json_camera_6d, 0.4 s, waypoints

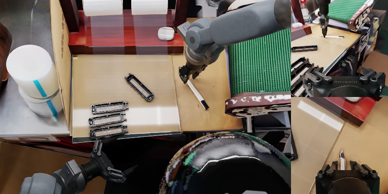R 147 -59 1268, -3 35 94, 85 -48 20, 34. L -52 162 1125, 72 -29 64, 58 75 -32, 102. Camera 1161, 0 -39 -92
{"right": {"position": [0.147, -0.059, 1.268], "rotation": [-0.520, -0.806, 0.284, 0.854, -0.480, 0.201], "gripper": 0.034}, "left": {"position": [-0.052, 0.162, 1.125], "rotation": [0.383, -0.599, -0.704, 0.583, 0.747, -0.319], "gripper": 0.102}}

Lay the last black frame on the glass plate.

{"right": {"position": [0.152, -0.055, 1.238], "rotation": [-0.523, -0.804, 0.285, 0.852, -0.484, 0.199], "gripper": 0.034}, "left": {"position": [-0.052, 0.162, 1.125], "rotation": [0.382, -0.599, -0.703, 0.584, 0.747, -0.319], "gripper": 0.102}}
